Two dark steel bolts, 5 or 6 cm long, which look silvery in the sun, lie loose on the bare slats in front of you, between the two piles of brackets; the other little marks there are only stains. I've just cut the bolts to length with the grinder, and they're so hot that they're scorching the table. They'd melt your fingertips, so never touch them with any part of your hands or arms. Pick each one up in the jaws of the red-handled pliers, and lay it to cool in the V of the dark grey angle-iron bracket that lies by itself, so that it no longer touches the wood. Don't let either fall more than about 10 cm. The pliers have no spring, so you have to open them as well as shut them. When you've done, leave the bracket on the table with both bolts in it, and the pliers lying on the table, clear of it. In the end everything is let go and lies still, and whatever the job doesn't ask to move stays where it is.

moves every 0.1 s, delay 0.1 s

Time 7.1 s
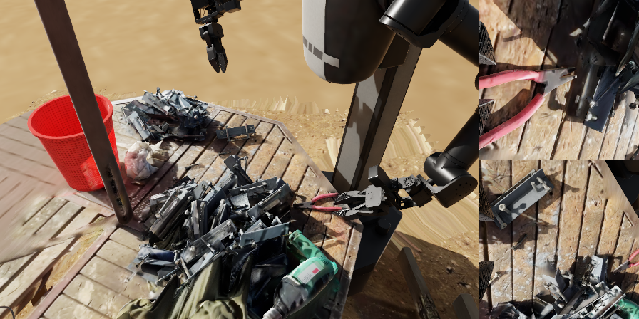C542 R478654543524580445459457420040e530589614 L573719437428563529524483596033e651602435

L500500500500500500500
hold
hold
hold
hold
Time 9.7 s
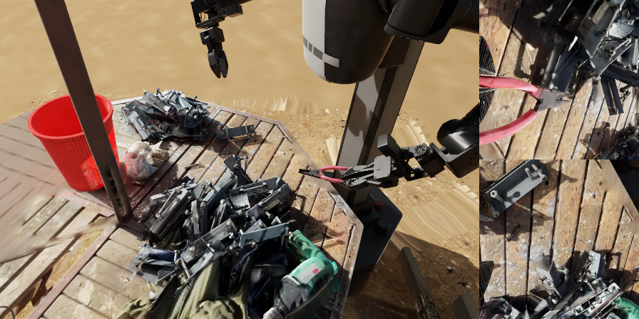C542 R480655534524581446461457418040e529592612 L575693443429562532523478595012e663579436

R502501484500499501500 L476466514505500501490e504486503
R501500490 L484478509503500501490e503492504
R501500491 L480482505502501498490
R501501490499499501500 L474481506502501494490
R502500488 L464472508502502495490
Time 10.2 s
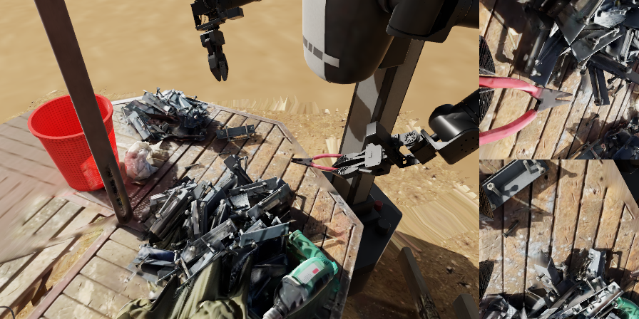C542 R480655530524581447463457418040e528594611 L567684448432565535522471593012e664575435

R501500492 L476480506
R501500493 L474482505499502497490
R501500492 L470483505498502491490
R501500491500499500500 L458473507498503493490
R501500494 L468479504498502498490e487530494
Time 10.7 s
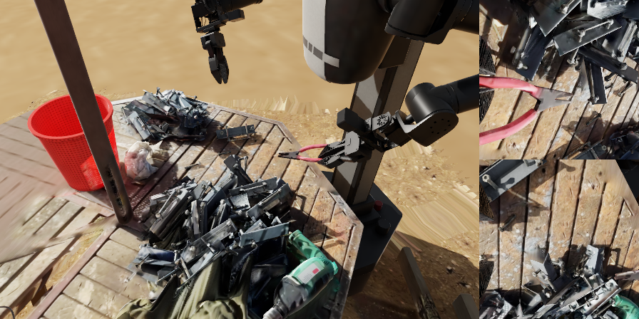C542 R481656526524581447464457417040e528595610 L556677451444574537519468593012e661581429

R501500494 L468484505498502498490
R501501493 L467488507499502493490
R501501492500500501500 L454480508498503495490
R501500495 L463483504
R501500494 L463486509499499500490
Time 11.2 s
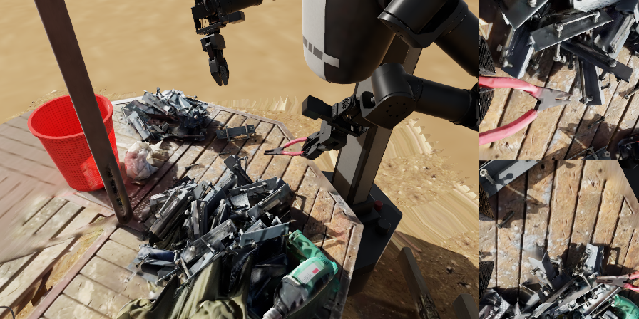C542 R481656523524582447465457417040e527596609 L542672453456582536518469593012e644608427

R501500493 L468492514499497493490
R501500492500499501500 L458488514498496493490e421532454
R501500492 L458490513498493489490e420520444
R501500492 L454489517498490486490e414516445
R501500493 L456491518497487483490e410513452
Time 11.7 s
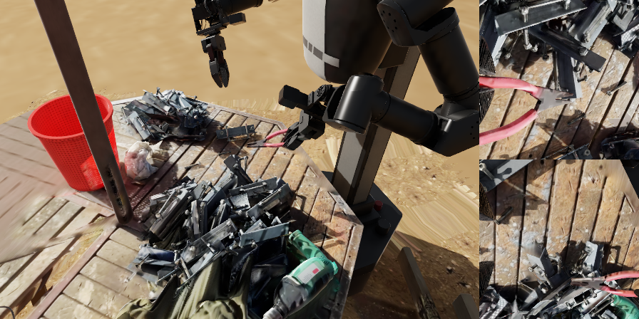C542 R482656520523582448466457417040e526597608 L529670460457584533513469594012e623621421

R501501493 L461497519497487479490e411510466
R501501493 L467503521497488478490e416508482
R502500493500499500500 L469505524497490481490e426503490
R501500495 L480500519499497493490
R500500495 L483498518501497496490
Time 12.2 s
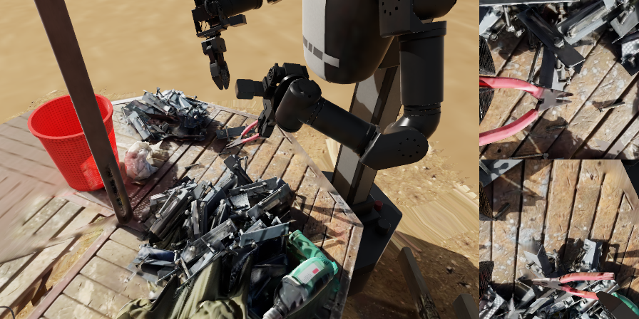C542 R482656517524582448467457416040e526599606 L511668469474593525487471595012e590625410

R500500494 L477499522501493493490e456490490
R501500493500499501500 L471498527501492492490e445486490
R501500495 L482498516500497496490
R501500495 L485499518501496496490
R501500494 L483499523502494493490
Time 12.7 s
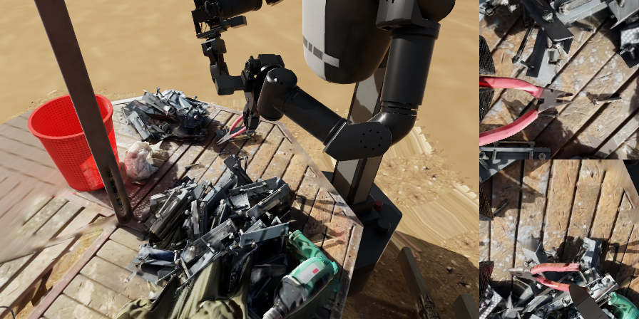C542 R482657515524582448468456416040e525600605 L502669478482596523474473593012e572621408

R501500494 L481497525502494494490e464490507
R501500495 L483497518501495496490
R501500497 L490498513501498498490
R501500497 L493498512501498498490e483491500
R500500497 L493498511501497497490e481488496
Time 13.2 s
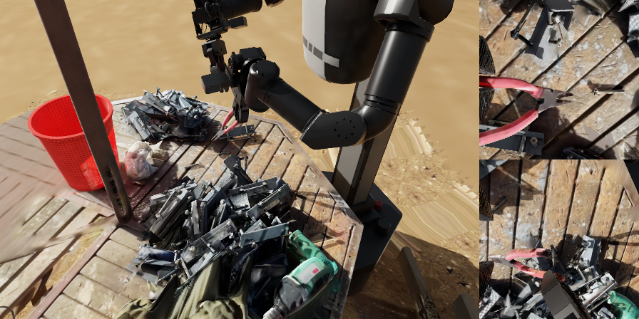C542 R483657513524582448468456416040e525601604 L495669487488596524464473589012e561619412

R500500497 L493497508
R500500498 L494498508501498499490
R501500498 L495498509
R501500498 L496498508501498499490e485487494
R501500498 L495497507501498498490e482483491
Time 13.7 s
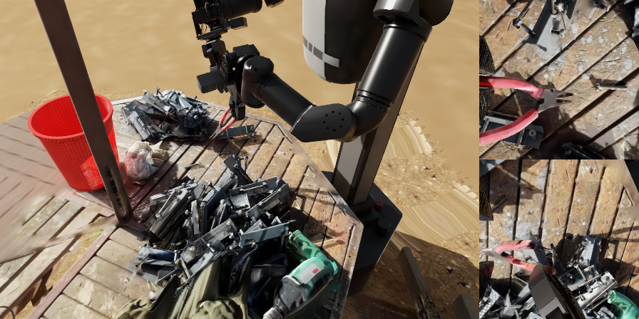C542 R483657513523582448468456416040e525601604 L493669491491596525459473587012e555616412

R500501498 L494497503
R500500498 L496498504
L498498505
L498498502e494493495
L498498501e494492494
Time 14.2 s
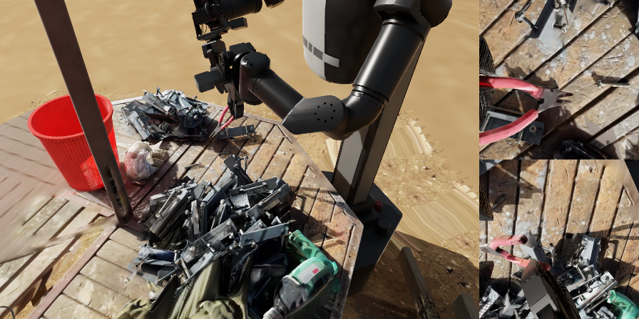C542 R483657512524582448468456416040e525601604 L492668493492596525458474587012e551612411

L498498500
L499498501
L499497502
L499497502
L499498501
L499498501
L499498501
L499498502
L499498502
L499498501
L499498501
L499498501
L499499501
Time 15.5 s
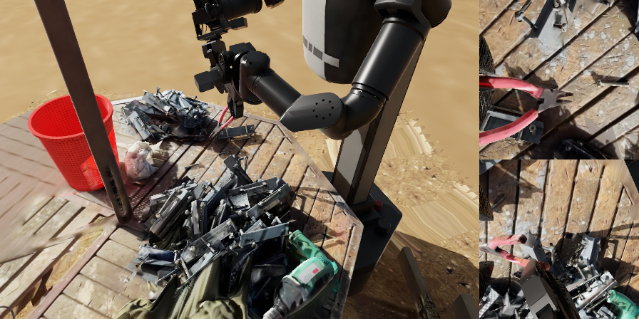C542 R483657512524582448468456416040e525602604 L492668493492596525458474587012e549610410

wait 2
R504508494501501502500
R507515489502502504500
R509511490
R508511492
R505512493500501501500
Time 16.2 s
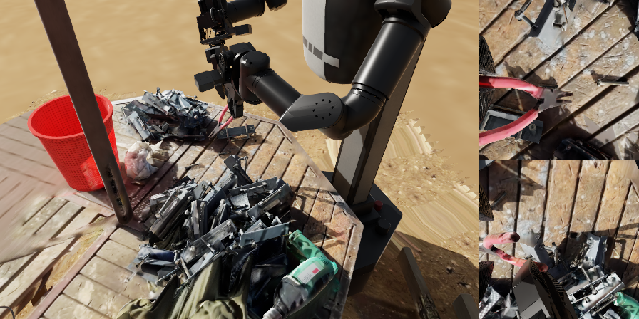C542 R485661509519584449468457416040e527604602 L491668493492596525458474587012e549610410

R505512493
R506510494
R505508495
R503507496
R502507497
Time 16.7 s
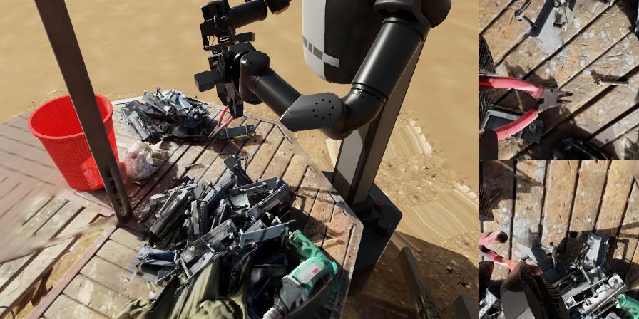C542 R486665506518584449468456416040e529607601 L491668493492596525458474587012e549610410

R502507497
R502507496
R501505497
R501503499
hold
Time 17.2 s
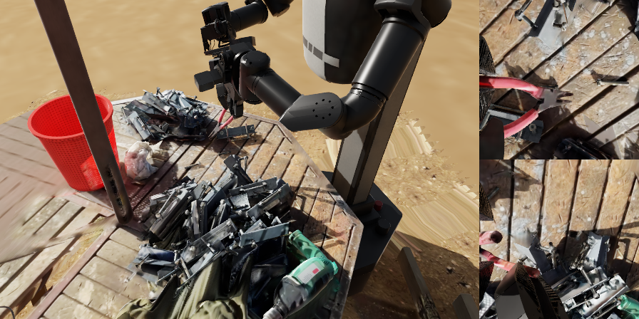C542 R487668504518584449468456416040e529608599 L491668493492596525458474587012e549610410

hold
hold
R501501500500500500461
R501501500501500500461
R501500500500500500471
R501499499500500500488
